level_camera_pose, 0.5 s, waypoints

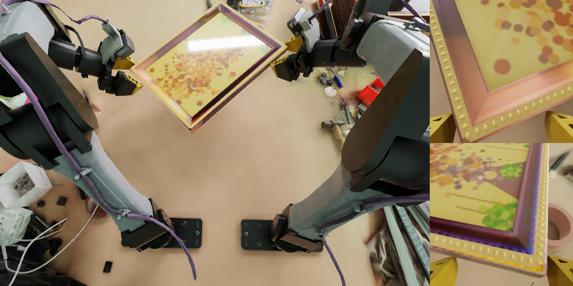R 171 421 403, -69 54 48, 55 -4 83, 66. L -218 447 363, 69 69 22, 36 -6 -93, 66. Camera 570, -1 94 35, 100 1 0
R543605351431554548555496583066 L446612341569569522536494407066

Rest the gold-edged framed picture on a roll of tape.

R518605370417550526534507594064 L447605358578554533543493410064
